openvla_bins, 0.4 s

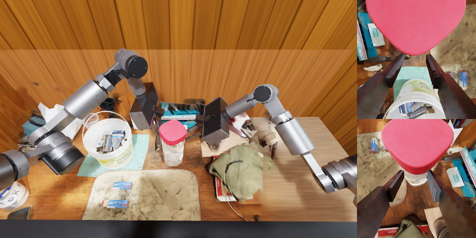R 41 61 679, -66 43 62, 15 -73 67, 35. L -86 42 687, 21 68 70, -11 73 -68, 35. Base. Head 0 48. Camera 760, 1 -67 -74

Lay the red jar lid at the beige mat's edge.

128 127 127 128 129 128 96 130 125 125 129 134 128 97 128 128 128 128 128
